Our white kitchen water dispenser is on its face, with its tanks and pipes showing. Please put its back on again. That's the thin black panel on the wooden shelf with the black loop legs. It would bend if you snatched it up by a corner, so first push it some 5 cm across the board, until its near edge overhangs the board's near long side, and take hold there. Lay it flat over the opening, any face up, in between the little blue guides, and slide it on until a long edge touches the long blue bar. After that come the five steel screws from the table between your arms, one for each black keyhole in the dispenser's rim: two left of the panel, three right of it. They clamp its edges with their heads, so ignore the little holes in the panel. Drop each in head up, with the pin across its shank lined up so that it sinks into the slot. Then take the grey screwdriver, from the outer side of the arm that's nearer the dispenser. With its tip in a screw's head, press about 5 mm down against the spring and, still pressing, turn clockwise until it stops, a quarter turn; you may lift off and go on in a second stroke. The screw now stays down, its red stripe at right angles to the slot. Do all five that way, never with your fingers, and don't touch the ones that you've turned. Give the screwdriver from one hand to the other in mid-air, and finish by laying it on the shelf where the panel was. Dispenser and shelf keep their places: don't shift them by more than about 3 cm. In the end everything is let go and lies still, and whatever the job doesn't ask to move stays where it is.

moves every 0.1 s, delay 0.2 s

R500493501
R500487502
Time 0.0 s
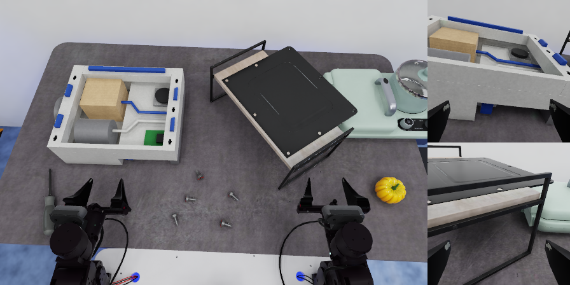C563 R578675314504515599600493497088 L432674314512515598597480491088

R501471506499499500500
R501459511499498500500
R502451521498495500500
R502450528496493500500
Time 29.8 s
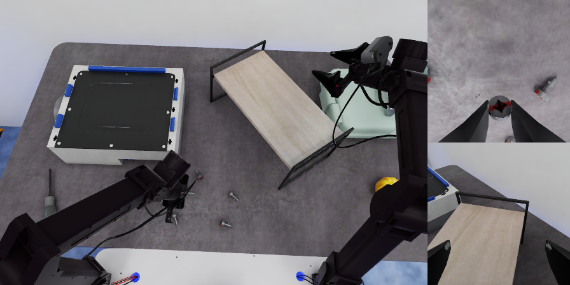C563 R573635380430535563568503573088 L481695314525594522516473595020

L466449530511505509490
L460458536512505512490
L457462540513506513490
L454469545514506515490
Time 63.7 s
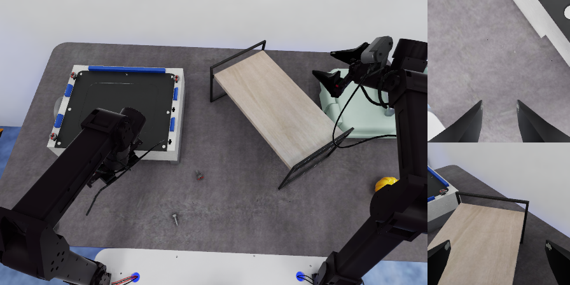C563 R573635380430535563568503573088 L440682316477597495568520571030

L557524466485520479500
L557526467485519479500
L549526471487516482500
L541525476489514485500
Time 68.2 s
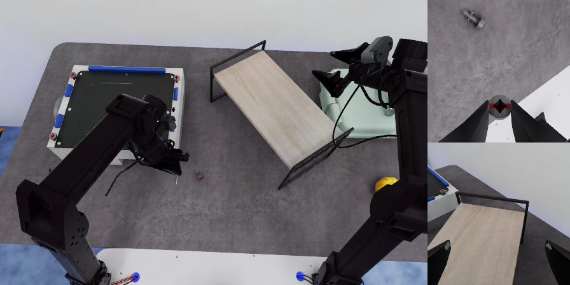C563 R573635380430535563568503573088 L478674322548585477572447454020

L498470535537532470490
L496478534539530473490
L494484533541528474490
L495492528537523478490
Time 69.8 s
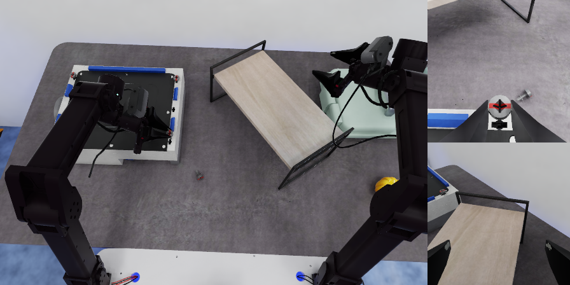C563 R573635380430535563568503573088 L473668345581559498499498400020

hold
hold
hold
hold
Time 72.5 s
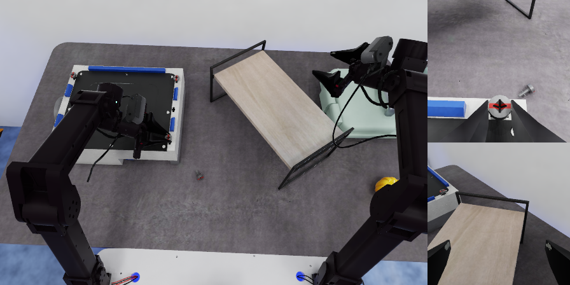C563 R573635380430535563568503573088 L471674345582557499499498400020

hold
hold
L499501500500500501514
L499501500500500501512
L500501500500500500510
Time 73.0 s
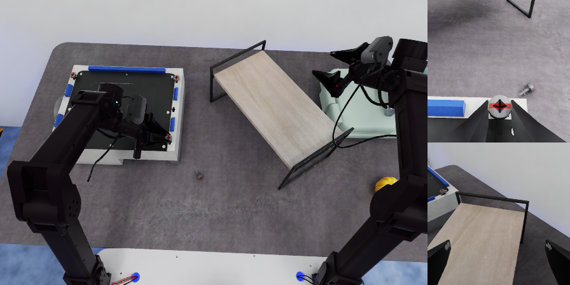C563 R573635380430535563568503573088 L471675345582558498499499400021

hold
L501498500
L501498500
L501498500
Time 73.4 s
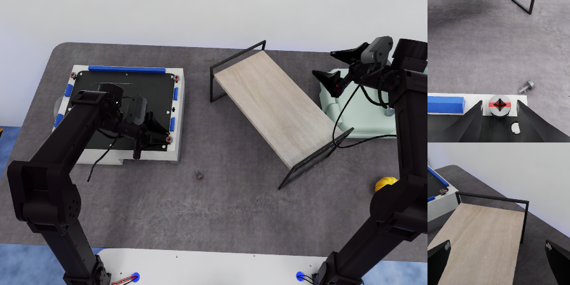C563 R573635380430535563568503573088 L471675345581559498499499400030

L501498500
L500496500
L499493500
L500485499501503503500
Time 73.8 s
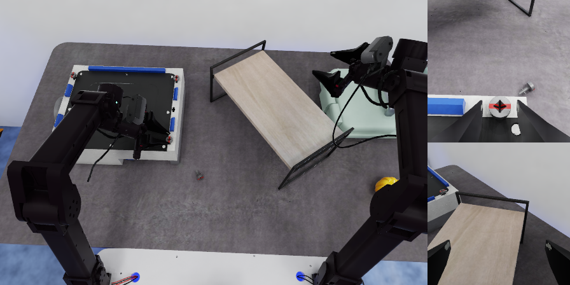C563 R573635380430535563568503573088 L471675345582558498499499400030

L502480497502505507500
L507485490505511516500
L512493485506516524500
L517510481511523532500
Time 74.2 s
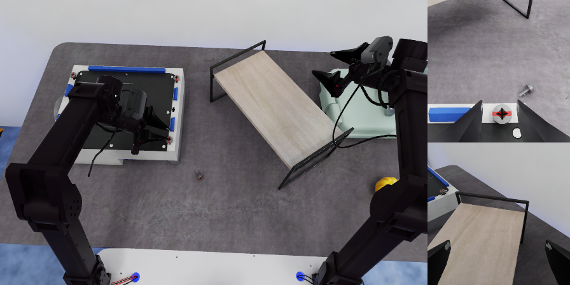C563 R573635380430535563568503573088 L472668344577564496493502400030

L519524478514527538500
L519538479518530540500
L519543481521530540500
L519548485524530538500
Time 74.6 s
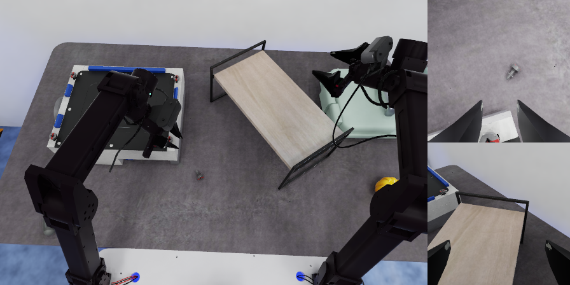C563 R573635380430535563568503573088 L481674336540591489457508410030

L520549487527530536500
L517544491526527530500
L516537495524524525500
L511525500518516517500
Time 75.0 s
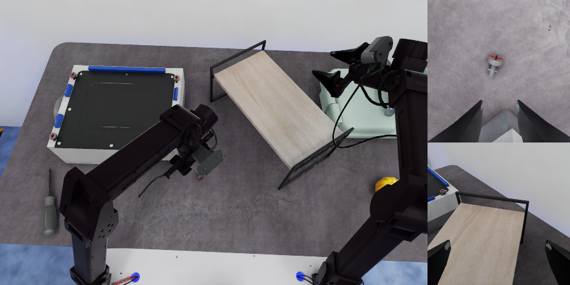C563 R573635380430535563568503573088 L489693328496599510422503437030

L507516501514511512500
L502506503508505506500
L500501503504502503500
L499499503
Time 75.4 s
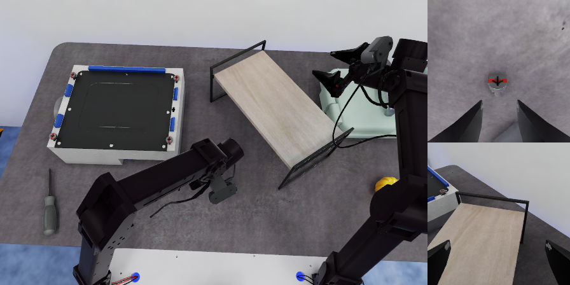C563 R573635380430535563568503573088 L493701327483595528413499451030

L498499502
L498499502
L499499502
hold
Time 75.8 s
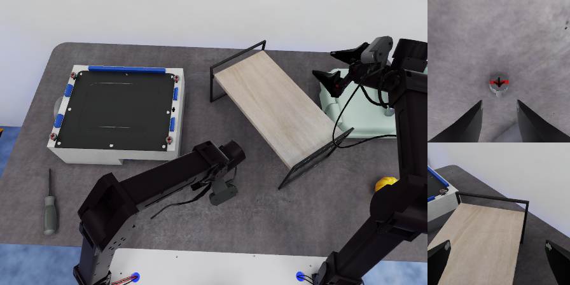C563 R573635380430535563568503573088 L493700327483594529413499452030

hold
hold
hold
L500504501
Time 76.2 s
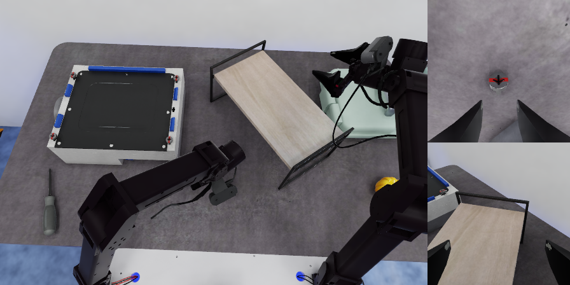C563 R573635380430535563568503573088 L492701328482594529413499452030

L500508501
L499512502
L499513502
L499512502
L499510501
L499508501
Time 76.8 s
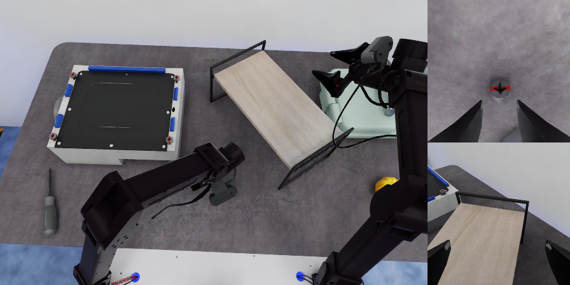C563 R573635380430535563568503573088 L492705328482594529413499452030

L499508501
L499509500
L499509500500499500500
L499506500500499500470
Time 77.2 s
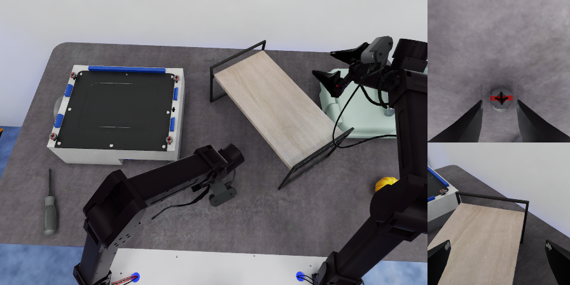C563 R573635380430535563568503573088 L492708328482594529412499452030

L499503500500499500470
L499501500500499500482
L499501500500499500482
L499501500500499500482
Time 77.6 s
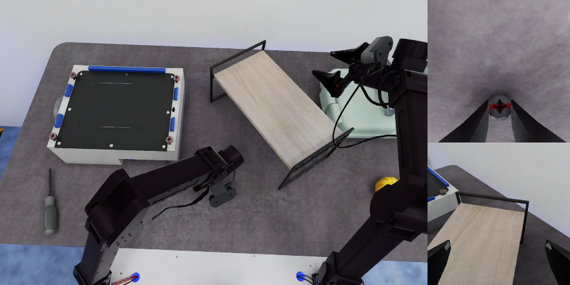C563 R573635380430535563568503573088 L492709328482594529413499451020

hold
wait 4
L500494502498498498490
L501488505497496496490
L503474514491489489490
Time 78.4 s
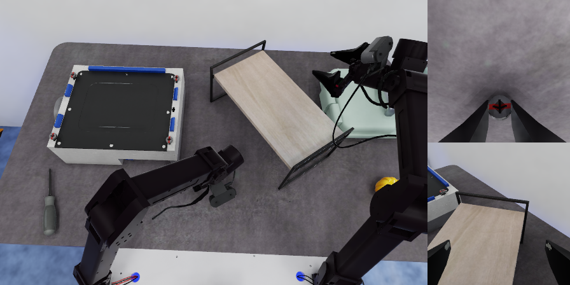C563 R573635380430535563568503573088 L492709329482594529413499450020

L505463522487484483490
L502455532482476475490
L500453536478472471490
L496454537476471468490
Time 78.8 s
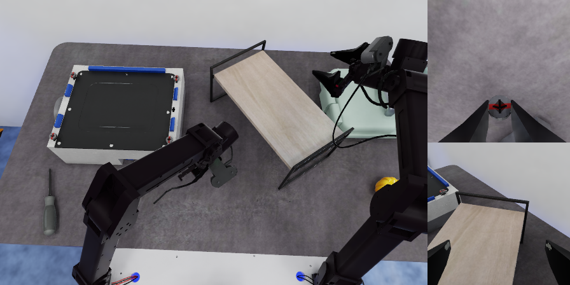C563 R573635380430535563568503573088 L494696339498599515426508434020

L493456535477472467490
L489459531480475467490
L487459530483478468490
L484461529487480468490
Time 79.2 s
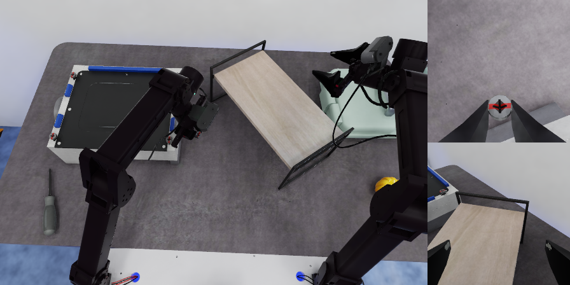C563 R573635380430535563568503573088 L489680356536593497461512409020

L480464527488481468490
L478471525490483471490
L477478523490485473490
L484490516492490480490
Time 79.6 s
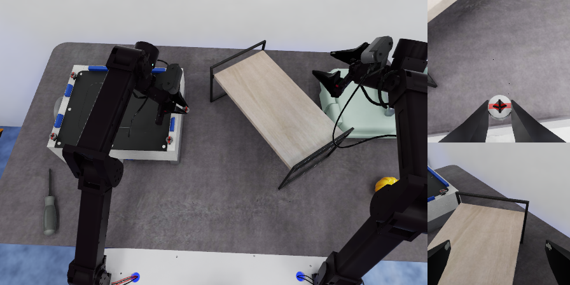C563 R573635380430535563568503573088 L480668368568573500491508401020

L490498511493494486490
L498502505496498492490
L502502501498499495490
L503499500499500497490
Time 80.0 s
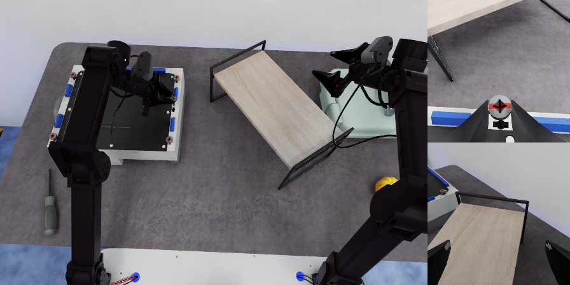C563 R573635380430535563568503573088 L473668373580560502503499400020

L503494501
L503493500
L503496499
L503497499
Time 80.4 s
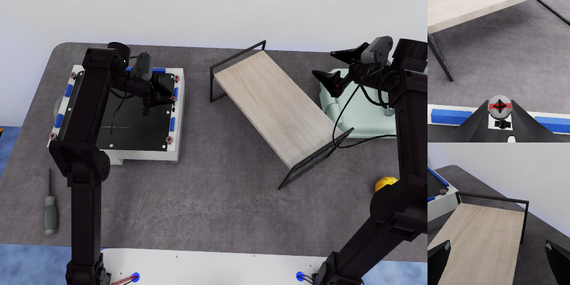C563 R573635380430535563568503573088 L474668374580560502504498400020

L503497499
L502497499
L501497499
L501498499
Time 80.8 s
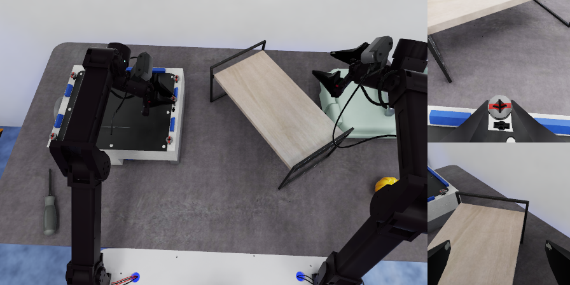C563 R573635380430535563568503573088 L474668374581559502504497400020

hold
hold
L501498500
hold
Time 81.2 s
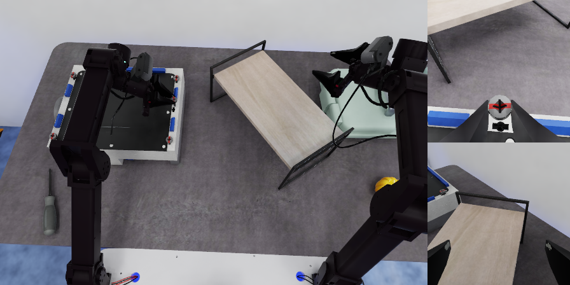C563 R573635380430535563568503573088 L474668373581558501504497400020

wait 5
L498500500
L497502500
L494504499
L492506499
L494509500
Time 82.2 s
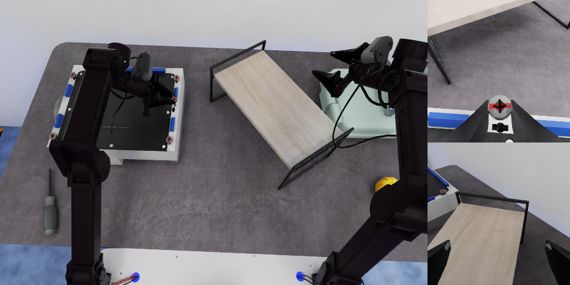C563 R573635380430535563568503573088 L474669373581558501503497400020

L497510501
L499507501
L499506501
L499506500
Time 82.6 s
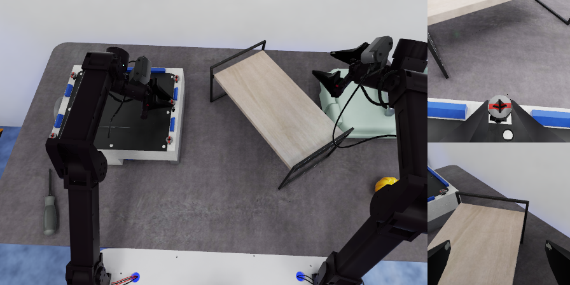C563 R573635380430535563568503573088 L472672373581558501504496400020

L499508501
L499506501
L499506500
L499507500
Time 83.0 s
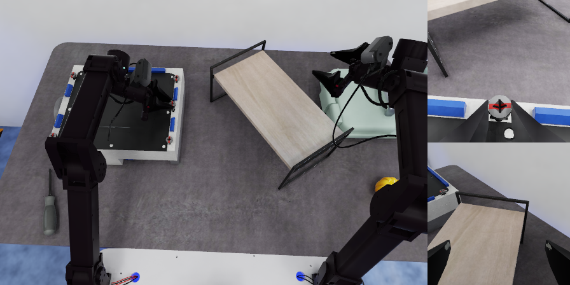C563 R573635380430535563568503573088 L472674373582558501504497400020

L499505500
L499503500
hold
hold
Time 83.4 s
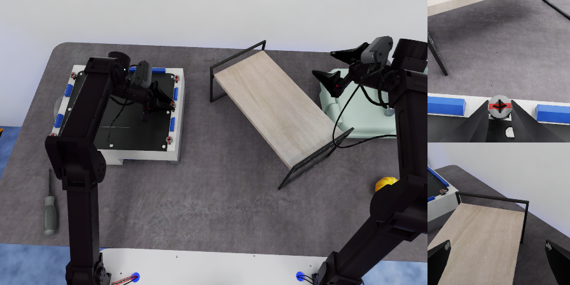C563 R573635380430535563568503573088 L472675373582558502504497400020

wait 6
L499501500500500500514
L499501500500500500512
L499500500500500500510
hold
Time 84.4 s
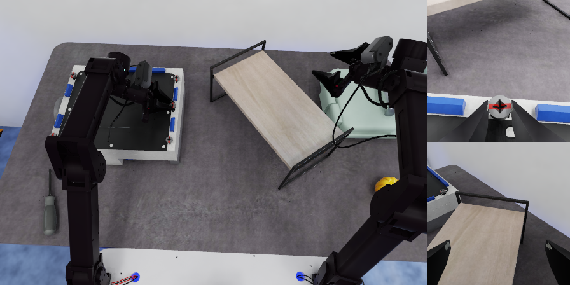C563 R573635380430535563568503573088 L472675373582558501503498400029

hold
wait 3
L499496500
L498493500
R499500500 L491488498495494501528
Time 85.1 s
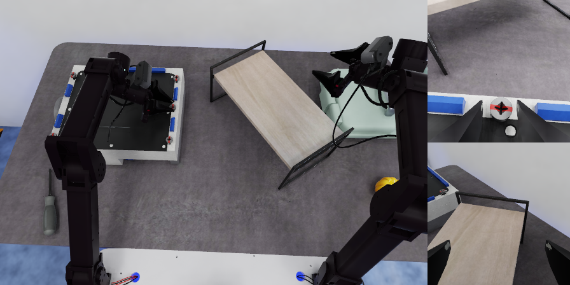C563 R573635380430535563568503573088 L472675373582558502503498400030

R498500500501499500500 L486487496489489502528
R489501499501496501500 L476486493480480505517
R479503497501492502500 L469487489473473506500
R464505494502486504500 L463493485467465506500
